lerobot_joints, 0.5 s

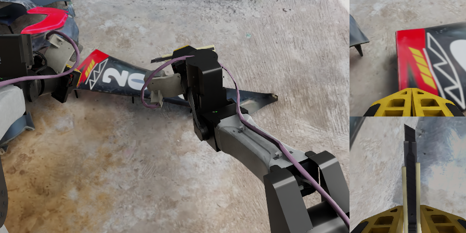R joints 20 100 56 18 9 -100, 474 -82 152, 89 16 -43, 37 32 87, 15. L joints 3 109 67 -8 30 26, 473 169 82, 58 -47 -66, -59 -81 5, 0. Camera 4 11 856, 42 -9 -91, -4 -100 8
{"right_j1.pos": 20.3, "right_j2.pos": 99.5, "right_j3.pos": 55.9, "right_j4.pos": 17.7, "right_j5.pos": 8.7, "right_j6.pos": -100.2, "right_grip.pos": 16, "left_j1.pos": 2.7, "left_j2.pos": 109.5, "left_j3.pos": 67.3, "left_j4.pos": -7.8, "left_j5.pos": 29.8, "left_j6.pos": 26.4, "left_grip.pos": 0}

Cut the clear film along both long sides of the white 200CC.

{"right_j1.pos": 28.5, "right_j2.pos": 111.3, "right_j3.pos": 68.3, "right_j4.pos": 14.6, "right_j5.pos": 14.3, "right_j6.pos": -96.8, "right_grip.pos": 0, "left_j1.pos": 2.6, "left_j2.pos": 110.8, "left_j3.pos": 66.5, "left_j4.pos": -11.3, "left_j5.pos": 27.3, "left_j6.pos": 26.4, "left_grip.pos": 0}
